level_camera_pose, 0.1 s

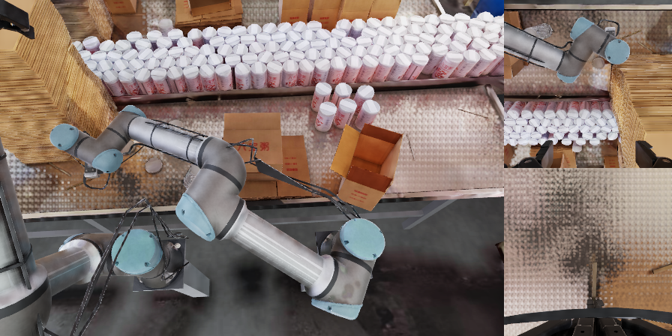R -559 995 549, -2 97 24, -100 0 -9, 3. L -469 368 484, -2 86 50, -100 0 -5, 88. Camera 1020, -2 88 47, 100 2 0
R360749387498597524400500491003 L383592371498586550400500495088

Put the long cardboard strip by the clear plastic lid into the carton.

R360748387498597524400500491000
